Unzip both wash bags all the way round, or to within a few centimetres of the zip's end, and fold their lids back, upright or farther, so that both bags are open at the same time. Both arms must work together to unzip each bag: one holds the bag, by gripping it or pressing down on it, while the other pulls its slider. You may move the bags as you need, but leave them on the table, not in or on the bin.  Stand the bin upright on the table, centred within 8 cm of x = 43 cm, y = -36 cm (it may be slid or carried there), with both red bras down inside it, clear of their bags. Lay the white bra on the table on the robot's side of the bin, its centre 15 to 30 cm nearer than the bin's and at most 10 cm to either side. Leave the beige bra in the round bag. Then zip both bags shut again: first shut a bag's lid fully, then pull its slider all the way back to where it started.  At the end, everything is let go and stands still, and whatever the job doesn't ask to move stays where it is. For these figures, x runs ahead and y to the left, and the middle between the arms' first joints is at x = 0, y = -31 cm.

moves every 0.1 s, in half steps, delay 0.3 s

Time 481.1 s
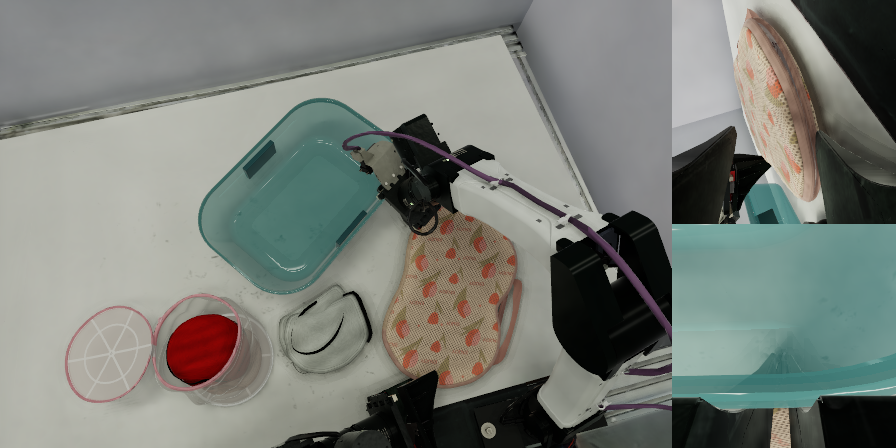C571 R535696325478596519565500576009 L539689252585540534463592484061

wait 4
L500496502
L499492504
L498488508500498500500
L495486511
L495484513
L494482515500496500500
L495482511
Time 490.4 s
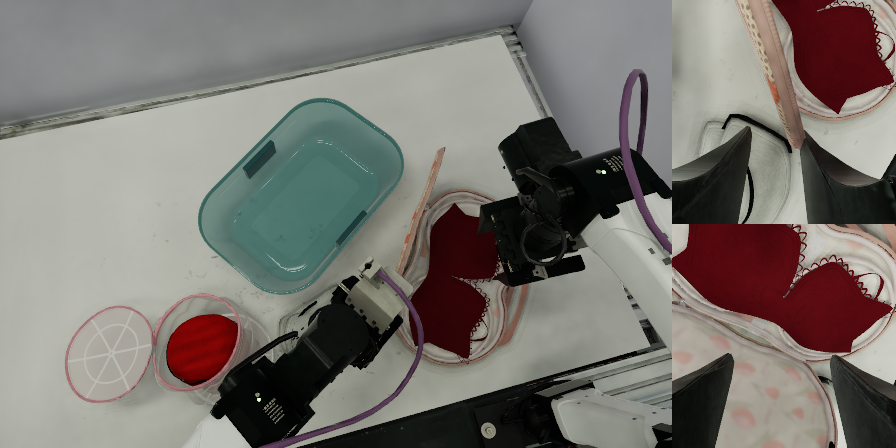C571 R562662299514599505522502402071 L517665278559557557573495431039

R509520496502500492500 L496504501495494497500
R513518491500500492500 L493504502496494499500
R514518487498500491500 L493504502496496499500
R514518485496500491500 L493504502
R512514486498500493500 L496504501
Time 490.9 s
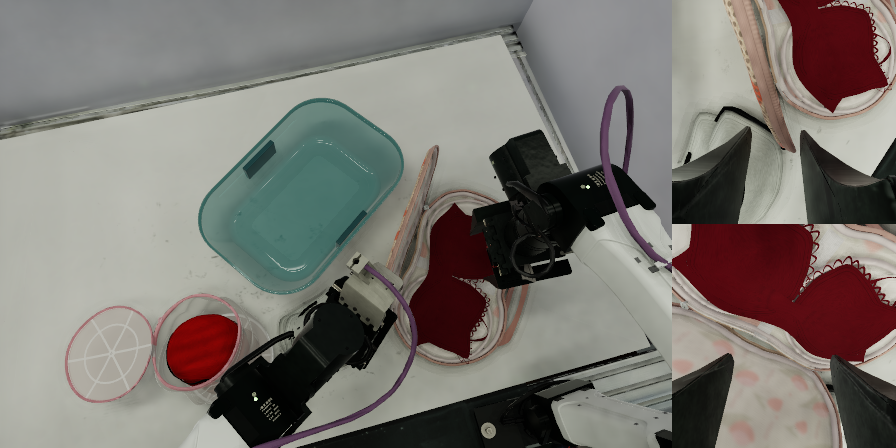C571 R560667300512599510521507402071 L516666278558558557576487436039

R508508492
R505502497
hold
hold
hold
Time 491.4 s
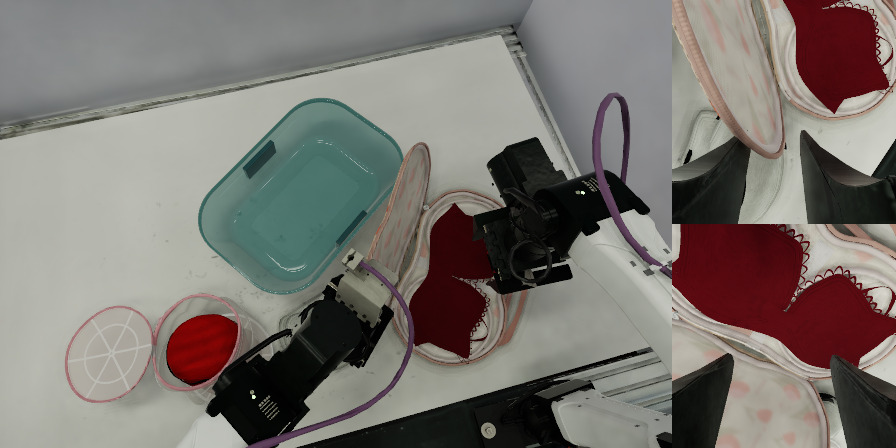C571 R562669298516598509521505402071 L515666278557559558577486438039

hold
R490528508500502500500
R482556516500504500500
R471592524498506500500 L502500509500498500500
R465616532496510499500 L501500519
R468610535500510502500 L503500530500494500500
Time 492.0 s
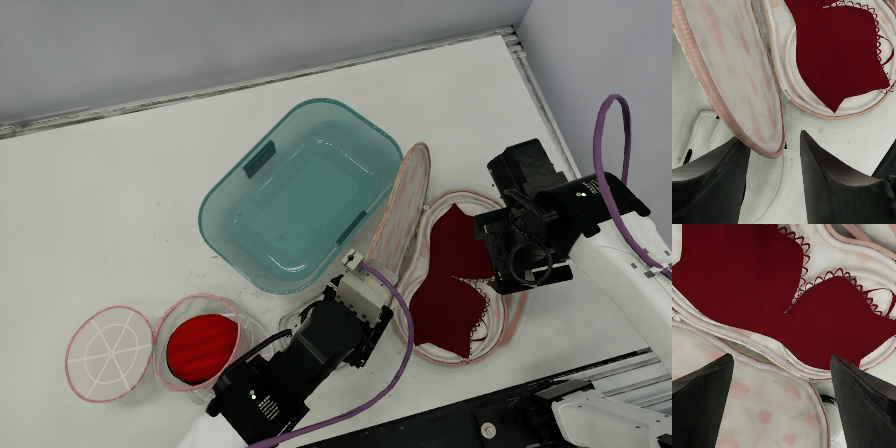C571 R561670298516598510521506402071 L515666278557559557577486438039

R475594533503508503500 L502500540500494500500
R485570527507506504500 L506500543500492500500
R490556522505504503500 L508500543500494500500
R492548515 L510500534
R496542509 L508498527
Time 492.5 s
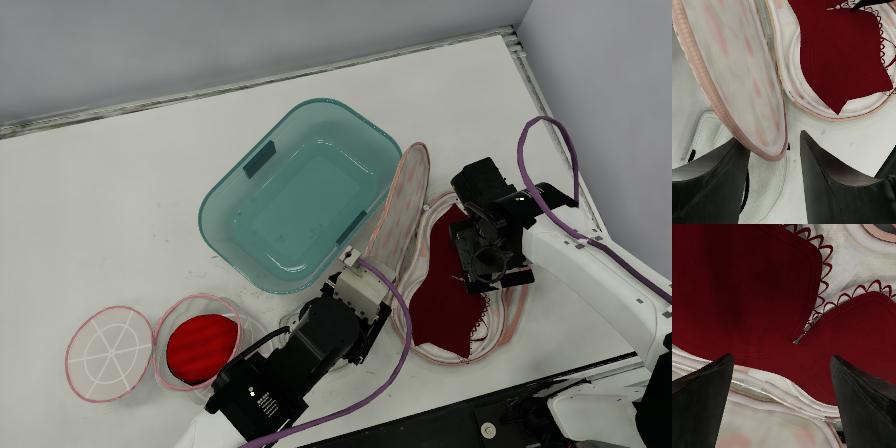C571 R557687301518598506518502402071 L515666279556559558578486439039

R497530503 L509498521
R498520500 L510498519
R500514498498500500460 L510498519
R501512496496500499460 L510498519
R501514494496500499460 L508498517
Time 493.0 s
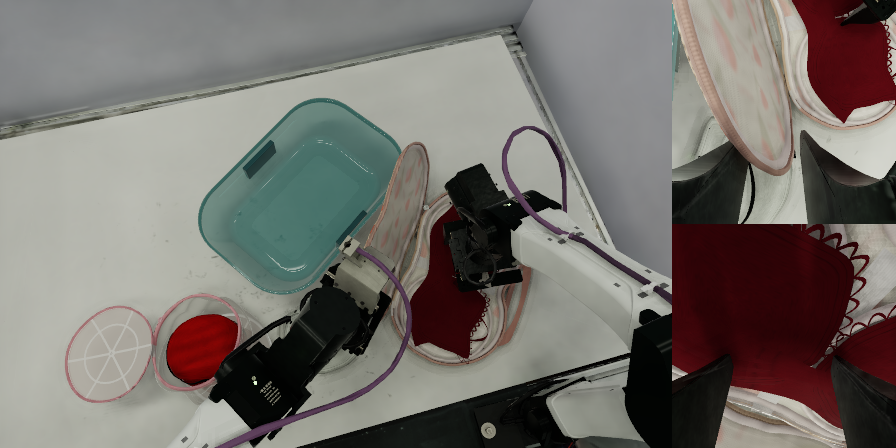C571 R556695304516598509516507402071 L514666282555559559579486440039

R501512494496500499460 L503500511
R501512494496500499460 L501500504
R501510494496500499460
R502510492
R502510492
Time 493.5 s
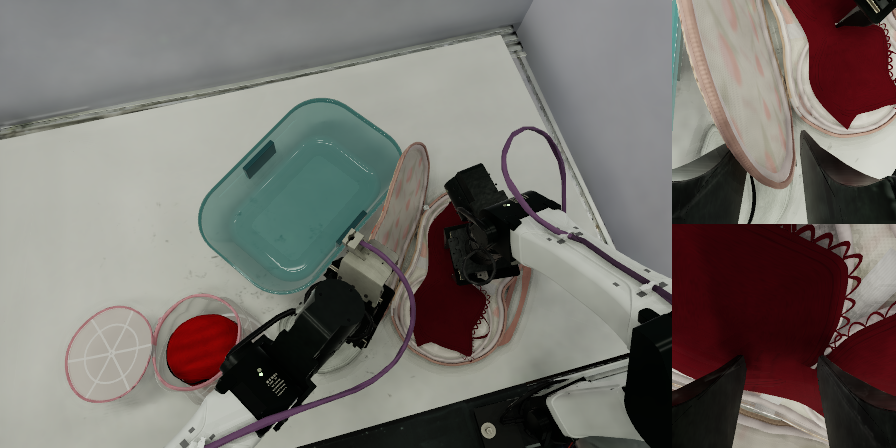C571 R556695304516598510516507402052 L516666284555559559579486441039

R502510492
R502510492
R502510492
R502510492
R502510492
R502510492
R502510492
R502510492
R502510492
R502510492
R502510492
R502510492
R502510492
R502510492
R504498501
R506484508
R510460517
R513436524
R513398520
R513370514
R519352497
R527338484
R537332476
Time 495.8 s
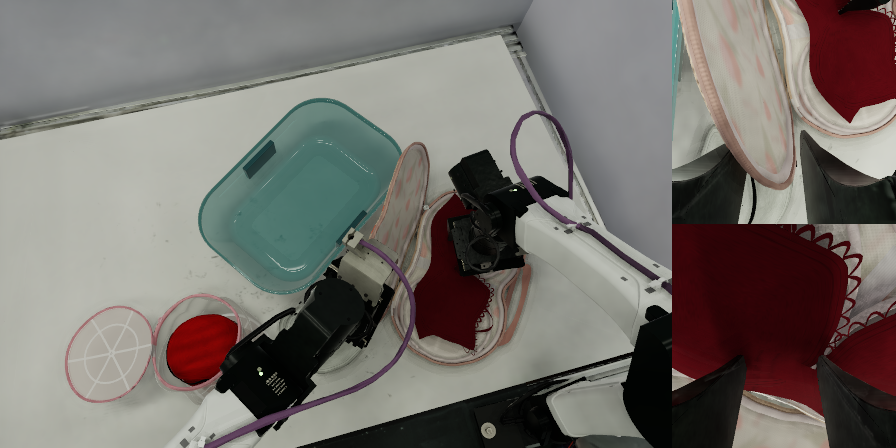C571 R557689307516598508515506401051 L516666285555559559579486441039

R543332468
R547338462498494500490
R546340458500494500490
R542360457507492504490
R535378459517490506490
